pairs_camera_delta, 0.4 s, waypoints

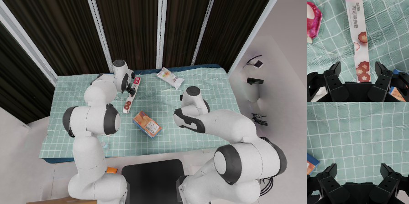R 205 101 1205, 2 48 88, 100 4 -5, 85. L -189 -62 1338, 2 49 87, 92 32 -20, 68. Camera 1248, 0 -50 -87

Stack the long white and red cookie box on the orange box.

R: position x=+33 y=+4 z=-13 rotation rx=-1.4 ry=-4.2 rz=-4.4 | L: position x=+19 y=-15 z=+62 rotation rx=-0.7 ry=-4.2 rz=-5.7
